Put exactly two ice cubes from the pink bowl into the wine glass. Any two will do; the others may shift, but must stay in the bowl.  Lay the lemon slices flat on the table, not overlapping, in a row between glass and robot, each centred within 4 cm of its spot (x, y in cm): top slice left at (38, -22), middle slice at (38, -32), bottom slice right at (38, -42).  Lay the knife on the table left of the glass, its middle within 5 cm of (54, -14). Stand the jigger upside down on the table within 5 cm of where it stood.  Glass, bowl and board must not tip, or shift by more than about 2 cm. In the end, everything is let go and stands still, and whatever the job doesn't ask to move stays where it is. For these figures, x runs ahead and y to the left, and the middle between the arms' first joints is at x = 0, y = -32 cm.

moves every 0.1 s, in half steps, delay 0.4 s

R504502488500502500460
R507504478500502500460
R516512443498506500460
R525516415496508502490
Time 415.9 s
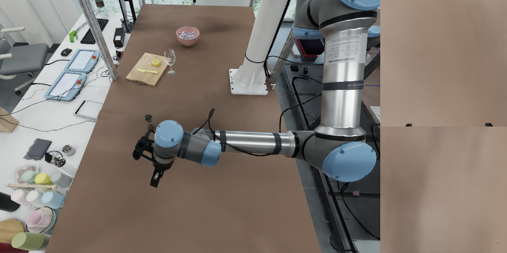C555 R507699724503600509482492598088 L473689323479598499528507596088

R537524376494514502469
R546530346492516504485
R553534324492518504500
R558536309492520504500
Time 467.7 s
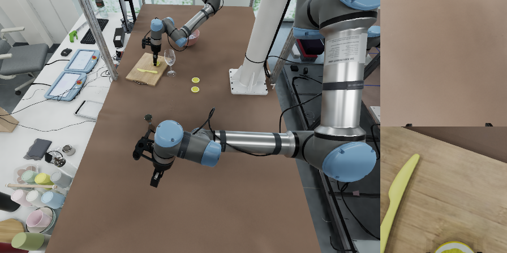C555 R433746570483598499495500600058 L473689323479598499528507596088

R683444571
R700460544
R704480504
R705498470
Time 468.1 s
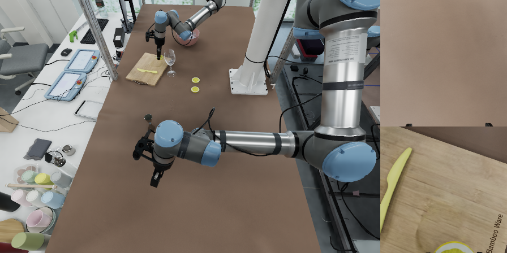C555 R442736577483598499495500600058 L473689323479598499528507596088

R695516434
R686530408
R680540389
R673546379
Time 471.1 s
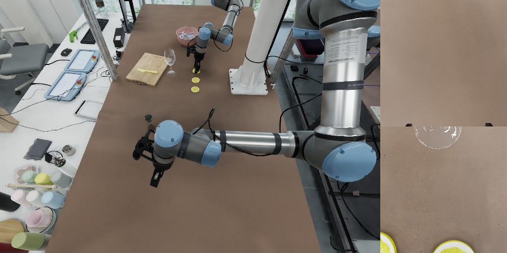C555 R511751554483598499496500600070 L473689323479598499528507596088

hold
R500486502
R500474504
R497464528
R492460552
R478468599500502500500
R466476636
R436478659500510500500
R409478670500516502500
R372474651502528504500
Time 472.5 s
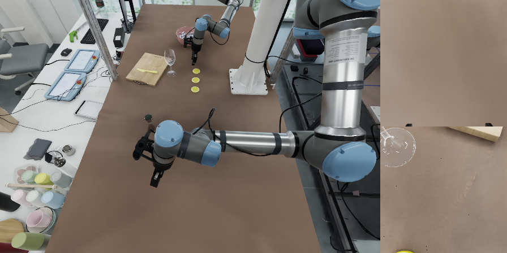C555 R504745574482598500499500600070 L473689323479598499528507596088

R280456501502554508500
R279456481502554508500
R280454467502554508500
R291456439502554508500
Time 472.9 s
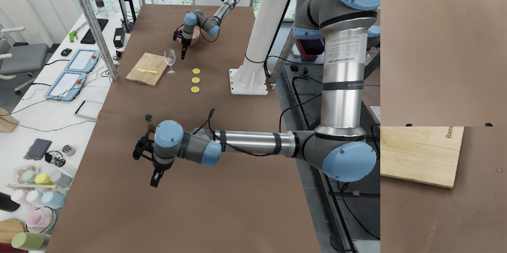C555 R484742586480598504516499599070 L473689323479598499528507596088

R304456412502552508500
R339462373502544506500
R371466341502538506500
R417476321502526504500
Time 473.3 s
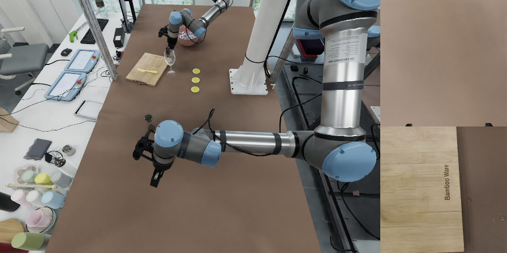C555 R457737584478597510537499593070 L473689323479598499528507596088

R454484312500518504500
R483518335500510502500
R498546362
R504558406
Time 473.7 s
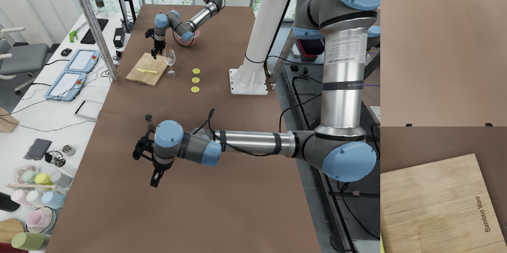C555 R437733570478596515554500584070 L473689323479598499528507596088

R506564442
R505548468
R503532484
R502518492
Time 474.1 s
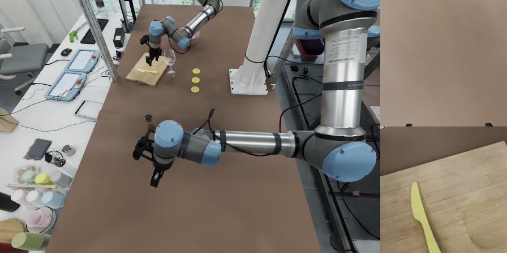C555 R433734550478596516559500581070 L473689323479598499528507596088

R500508494
R500502496
hold
hold
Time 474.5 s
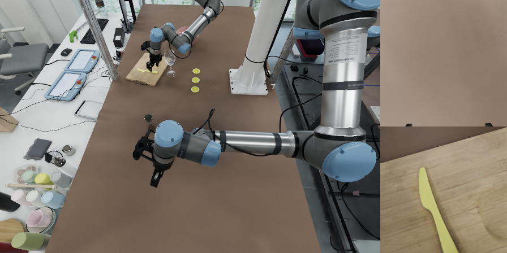C555 R433741545478596516559500580070 L473689323479598499528507596088

hold
hold
hold
hold
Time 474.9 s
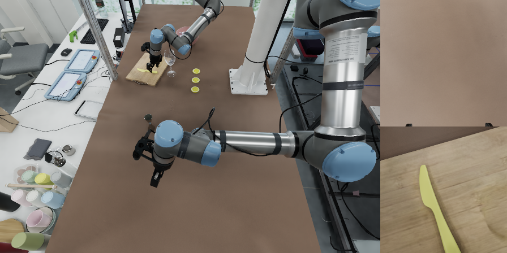C555 R433742544478596516559500580070 L473689323479598499528507596088

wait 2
R500502504
R498502506
R498502504
R498502504
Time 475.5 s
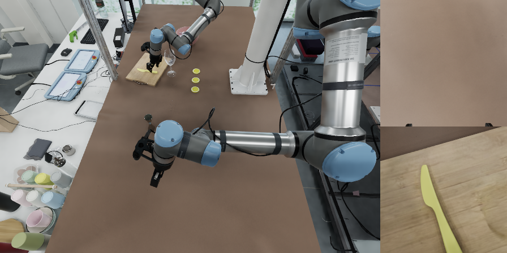C555 R434741544478596516559500581070 L473689323479598499528507596088

hold
hold
hold
R502514502500500500480
R502526502500500500480
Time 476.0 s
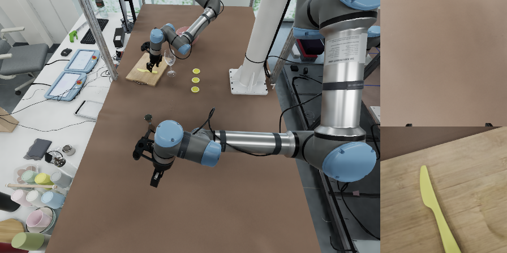C555 R433741544478596516559500581070 L473689323479598499528507596088

R502536502500500500480
R504544500
R506536496500498500488
R504522492
R504512490
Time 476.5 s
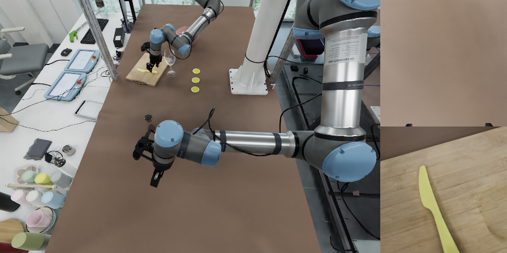C555 R433742545478596516559500580066 L473689323479598499528507596088

R504504490
R504502490
R502500492
R502498494
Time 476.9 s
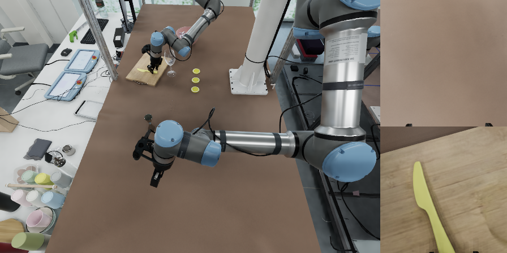C555 R433747546478596517559500580050 L473689323479598499528507596088

R500498496
hold
hold
hold
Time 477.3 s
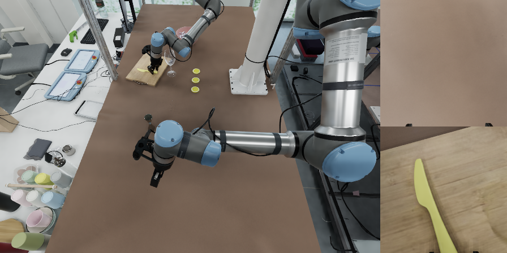C555 R434748545478596516559500581050 L473689323479598499528507596088

hold
hold
R500500502500502500460
R500500502500502500460
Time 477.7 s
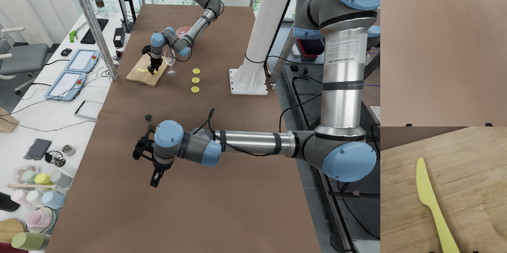C555 R434747545478596516559500581050 L473689323479598499528507596088

R500500502500502500460
hold
R500500502500500500460
R500500500500500500475
R500484500500500500479
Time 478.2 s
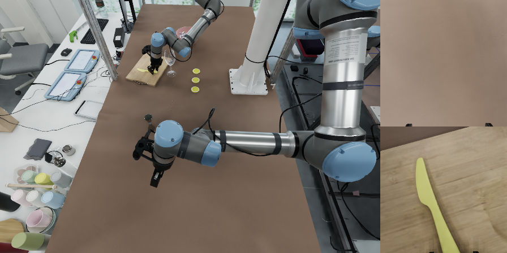C555 R434747545478596516559500581045 L473689323479598499528507596088

R500470500500500500479
R498446490500498500479
R495428482
R496440448500490500490
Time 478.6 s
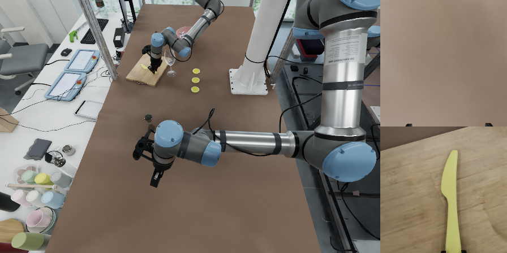C555 R434747545478596516559500580021 L473689323479598499528507596088

R497456418500486500490
R525474375500474500490
R554490342500466500490
R595502328500458500490
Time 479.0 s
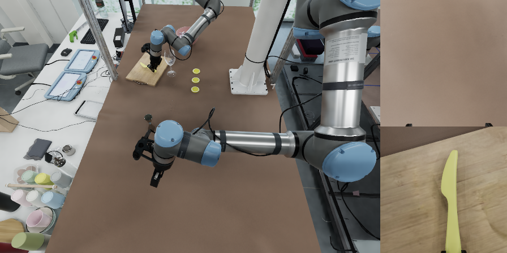C555 R434742544478596516559500581021 L473689323479598499528507596088

R625506323500454500490
R651508330500452500490
R669506337500450500490
R682506342500450500490
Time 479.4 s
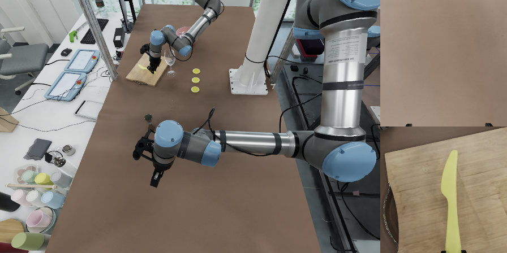C555 R436738531477596514552500586021 L473689323479598499528507596088

R688506350500450500490
R685514364500452500490
R679514371500454500490
R644538398500462500490
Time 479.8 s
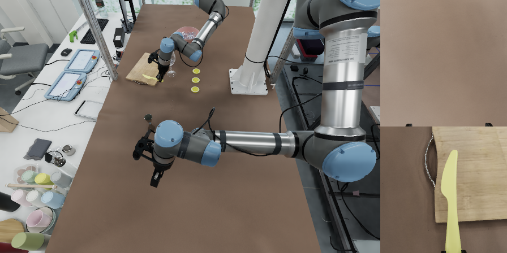C555 R452739511474596510534500594021 L473689323479598499528507596088

R611560421500472500490
R572568449500482500490
R543568468500488500490
R525550481500494500490
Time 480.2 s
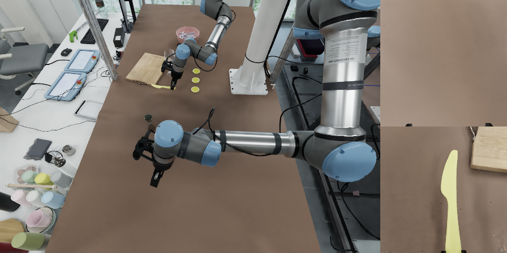C555 R474740493473596504515500599021 L473689323479598499528507596088

R514532489
R508518494
R504508496
R504504496
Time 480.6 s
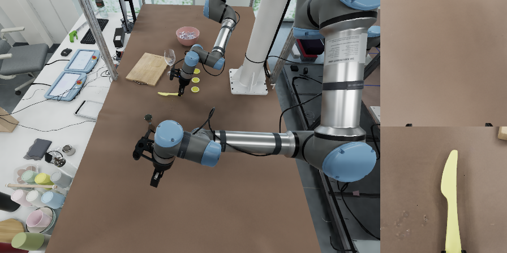C555 R484747487473596502506500600021 L473689323479598499528507596088

R502500496
hold
hold
hold
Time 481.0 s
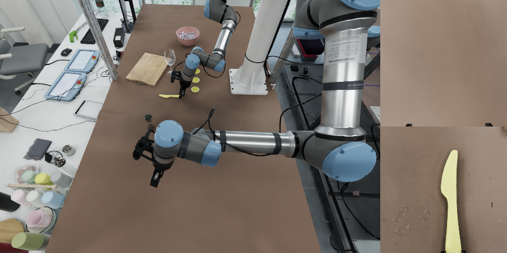C555 R485750486473596502505500600021 L473689323479598499528507596088

hold
hold
hold
R500500502500500500539 L501504514500500504464
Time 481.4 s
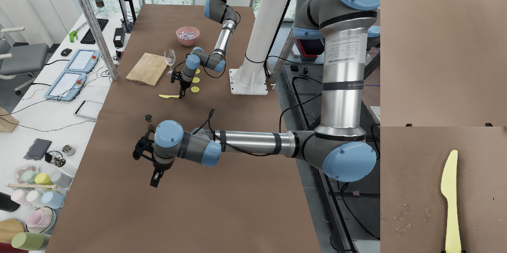C555 R485751485473596502505500600021 L473689323479598499528507596088

R500500500500500500539 L501508528502498506464
R500486500500500500539 L501518562503496514464
R500474502500500500539 L502526592505494522490
R505446518500498500536 L503534628507492530477
R507424536500498500519 L504542658510492538491
R517418583500494500500 L505548682512490544500
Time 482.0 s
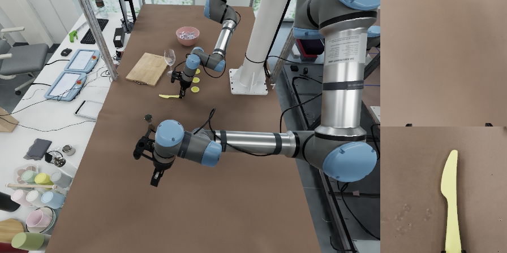C555 R485750485473596502505500600023 L472690324478598499528507596081

R527418623500492500500 L506550698514490547500
R537426661500490500500 L507552708514488549500
R544430686500488498500 L507552714516488549500
R548434702500486498500 L509550714516488549500
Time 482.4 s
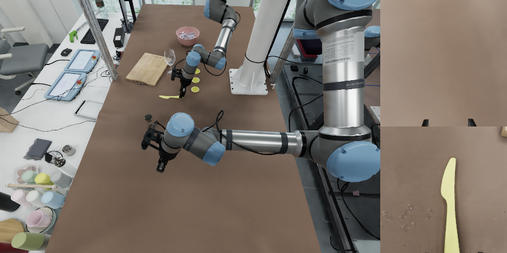C555 R486744486473596501504500600060 L473694338467595500524508597052

R551434710500486498500 L509550714516488549500
R553434714500486498500 L509550712516488549500
R553434714500486500500 L511550710516488549500
R553434714502484500500 L507554708516488549500
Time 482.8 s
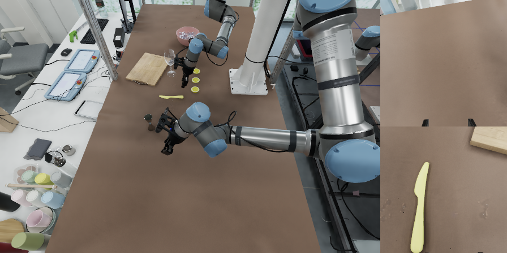C555 R490735503473596500500500600060 L473701361449586502518508598052

R553434714502484500500 L501556710516488549500
R555434714502484500500 L476574695514490545500
R555434714500486498500 L451592676512490542500
R555434714500486498500 L427602633507494530500
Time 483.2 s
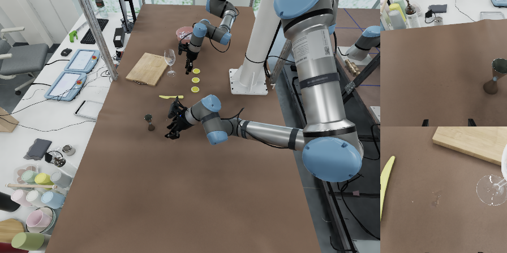C555 R496727528473596498494500600060 L473707386433574503511506599052

R555434714500486498500 L410606598505496522500
R550438700500486498500 L416588561504498512500
R548442684500486500500 L427570537502498508500
R538452647500490500500 L451544520
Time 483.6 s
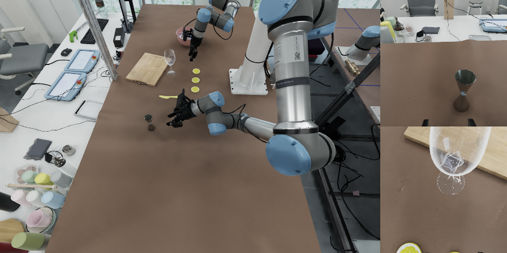C555 R503719553474596497487500599060 L470716410420559504506502600052

R529462613500492500500 L468524509
R519476573 L482512503
R510486544 L490504500
R505494524 L494502500
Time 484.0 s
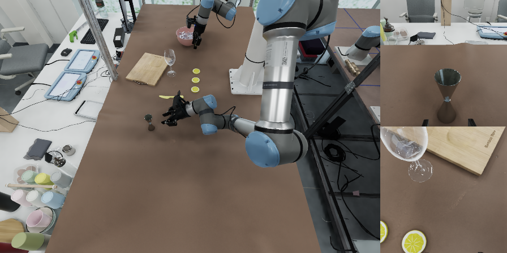C555 R509712577475597495481500598060 L461727419416554504505500600052

R502496512
R500498506
hold
hold
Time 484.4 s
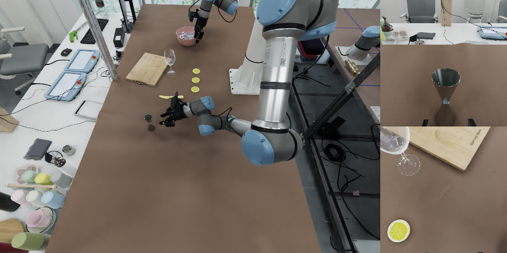C555 R511708588475597494479500598060 L458730420415553504504500600052

hold
hold
hold
hold
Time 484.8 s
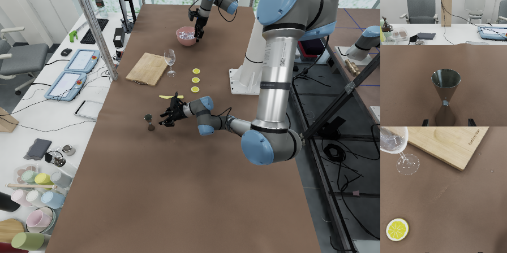C555 R512708589475597494478500598060 L458730420415553504504500600052

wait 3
L488508498
L476514499
L444532500
L414548502
L406552502
L406554504
L420544503
L434538505
L454526504
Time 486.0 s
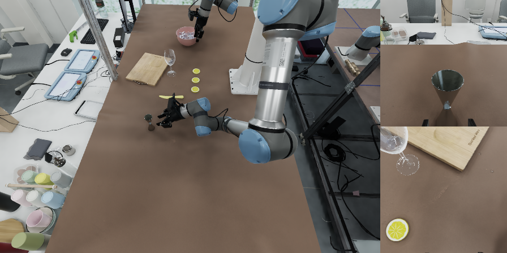C555 R512708589475597494478500598060 L452733419415553503504501600052

L470516503
L482508503
L490502502
L494500502
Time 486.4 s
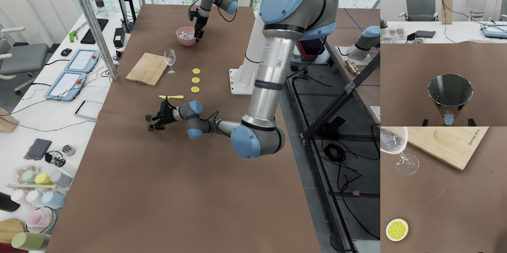C555 R512708589475597494478500598060 L443738419415553503504501600052

hold
hold
hold
hold
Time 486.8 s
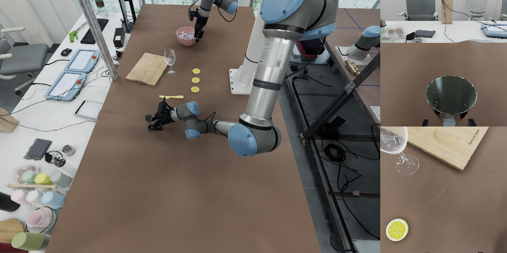C555 R512708589475597494478500598060 L440740420415553503504500600052

hold
L502500500500500500460
L502500500500500500460
L502500500500500500460
hold
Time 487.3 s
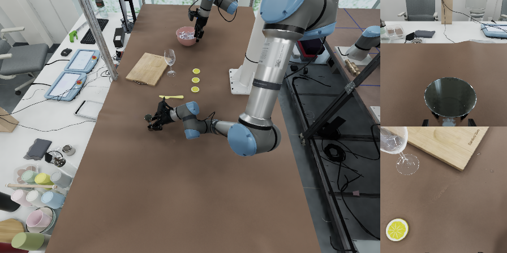C555 R512708589475597494478500598060 L439740420415553504504500600052

L502500498500500500461
L500502498500500500475
L500488500500500500481
L500474500500500498481
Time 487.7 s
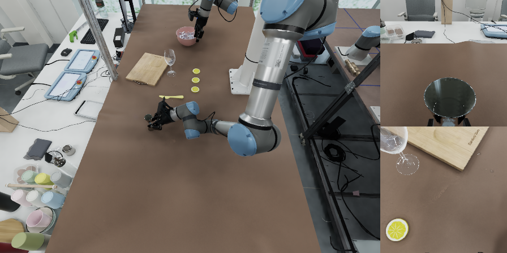C555 R512708589475597494478500598060 L439740420415553504504500600032

L502468500500504488481
L500462500499508478490
L500470500496516460490
L502478500494522446490
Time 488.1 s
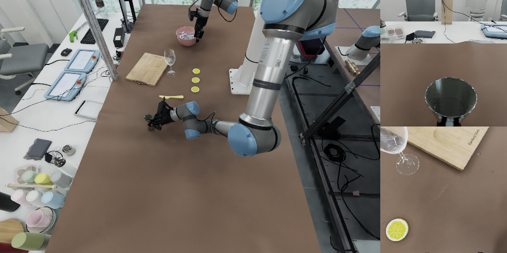C555 R512708589475597494478500598060 L440740420415553504504500600019

L504486500491526432490
L506492500489530424490
L506496500485534417490
L508498502482536411490
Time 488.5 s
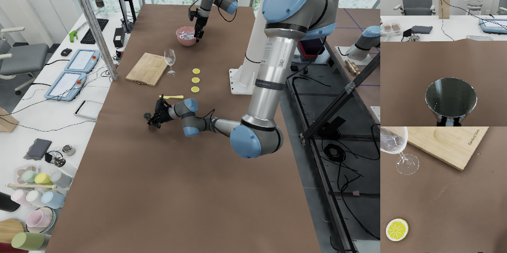C555 R512708589475597494478500598060 L440736420420560506508500600019

L508502502476538405490
L508506500474538403490
L508508500470536405490
L508508500468534409490
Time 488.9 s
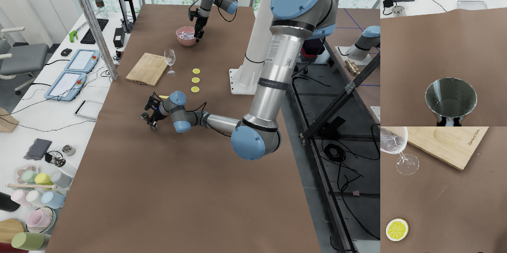C555 R512708589475597494478500598060 L440736420443582510520502598019

L508512502466534413490
L506514502462534415490
L506518500458534416490
L506520500455534418490
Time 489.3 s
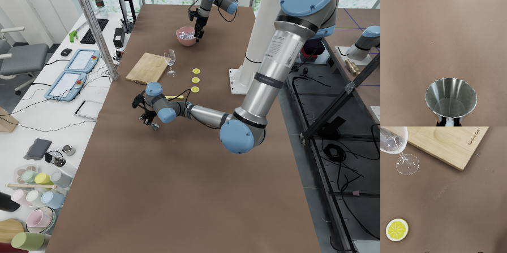C555 R512708589475597494478500598060 L442738419481598505536503593019

L506524500459530430490
L508528502466526441490
L508530506476518459490
L506530504485510475490
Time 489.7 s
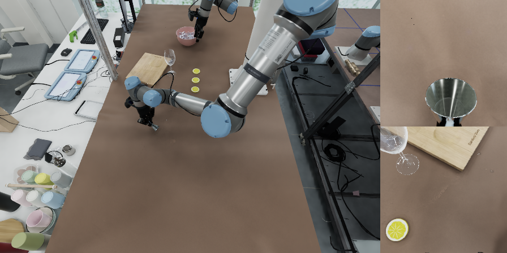C555 R512708589475597494478500598060 L442741419512599491548502588019

L504522504491506486490
L502514504496502492490
L500508504
L500504504
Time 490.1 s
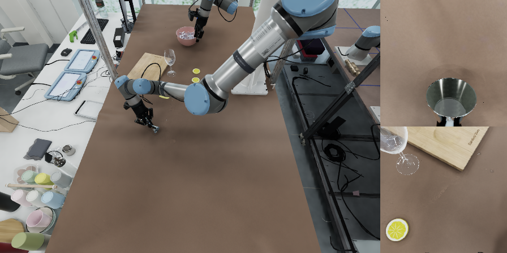C555 R512708589475597494478500598060 L443745418538588471560501580019

L500502504
L500500504
L498500504
L498500504
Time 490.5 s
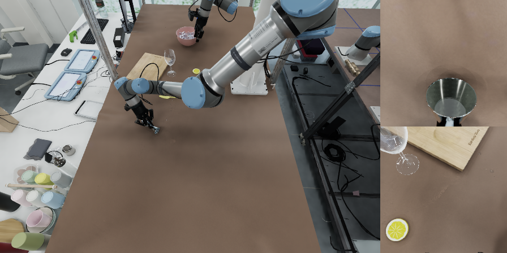C555 R512708589475597494478500598060 L443747418541585468561500579019

hold
hold
hold
hold
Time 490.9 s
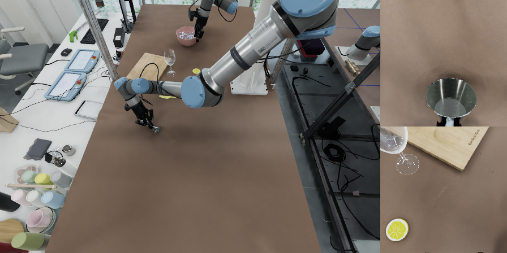C555 R512708589475597494478500598060 L443747418541585468561500579019

hold
L500500500500500500524
L500498500500500500524
L500500500506500508524
L500500500511500514524
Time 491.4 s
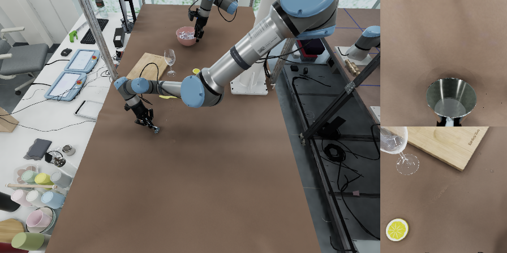C555 R512708589475597494478500598060 L443747419541585468561500579019

L498502500523500531518
L498504498536500547500
L494502498544500558500
L494500498551500564500
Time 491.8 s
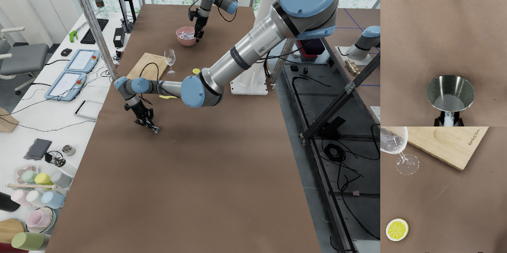C555 R512708589475597494478500598060 L443747419541586469561500579032

L496498500551500566500
L496496502551498564500
L496494502549498564500
L498496504549498562500
